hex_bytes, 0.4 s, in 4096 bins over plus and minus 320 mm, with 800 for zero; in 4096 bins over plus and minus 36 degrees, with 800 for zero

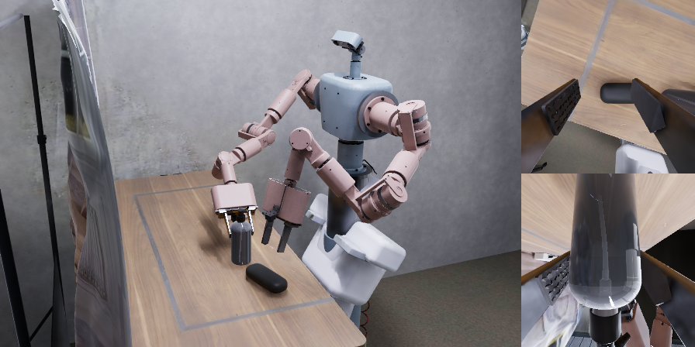R -67 773 1540, 21 54 -82, 97 1 25, 69. L 38 714 1345, -26 94 -22, -65 0 76, 62. Camera 889, 0 34 94, 100 0 0

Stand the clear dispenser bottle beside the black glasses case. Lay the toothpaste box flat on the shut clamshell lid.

8187FD8128008008000008008008008008008003CF
